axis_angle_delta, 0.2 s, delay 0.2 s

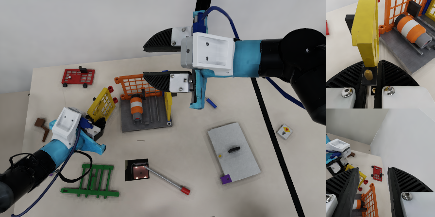R 379 -32 333, 32 88 -34, 87 -14 46, 39. L 389 138 60, 67 -47 -58, -57 -82 1, 8. Camera 119 -21 686, 41 -5 -91, -13 -99 0

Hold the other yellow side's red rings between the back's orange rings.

right position: 0.0 0.0 0.0; gripper: 4.2
left position: 0.4 -0.3 0.0; rotation: 0.38 -0.51 -0.77 1.3; gripper: 0.0
